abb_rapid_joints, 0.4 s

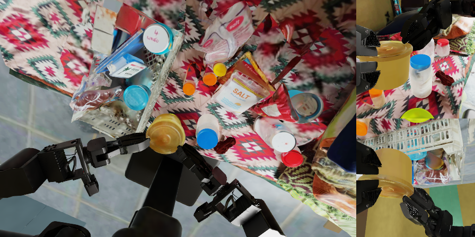R joints -3 -45 24 -133 38 -27 37, 302 40 276, 22 91 -34, 15 31 94, 9. L joints 87 69 71 -143 -23 -28 -19, 288 160 295, 40 -74 -54, -25 48 -84, 9. Camera 610 91 797, -39 0 -92, 37 -91 -16
T_ROB_R: MoveAbsJ [-2.7,-44.6,23.8,-132.8,38.4,-27.5,37.1], vmax, fine, tool0;
T_ROB_R: g_MoveTo 8.9;
T_ROB_L: MoveAbsJ [87.0,68.5,71.3,-143.4,-23.4,-27.7,-18.9], vmax, fine, tool0;
T_ROB_L: g_MoveTo 9.0;

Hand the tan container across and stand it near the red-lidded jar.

T_ROB_R: MoveAbsJ [-2.6,-44.7,23.7,-133.0,38.3,-27.4,36.9], vmax, fine, tool0;
T_ROB_R: g_MoveTo 0.0;
T_ROB_L: MoveAbsJ [87.0,68.3,71.1,-143.5,-23.5,-27.8,-18.6], vmax, fine, tool0;
T_ROB_L: g_MoveTo 34.1;
